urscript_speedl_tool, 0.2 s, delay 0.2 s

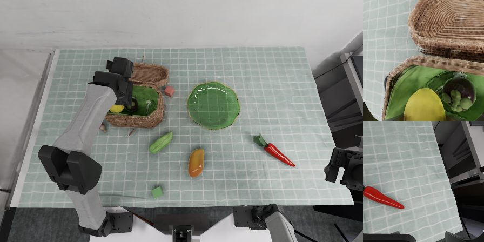R 494 547 17, 33 82 46, 94 -25 -23, 74. L -279 648 302, -41 84 35, 91 41 7, 55. Camera 755, 0 94 33, 100 0 0

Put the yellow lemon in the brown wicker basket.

speedl(in_tool([0.000, 0.000, 0.000, 0.00, 0.00, 0.00]), a=5) # right
rq_move(1) # right
speedl(in_tool([-0.010, 0.011, 0.022, 0.00, 0.00, 0.00]), a=5) # left
rq_move(205) # left
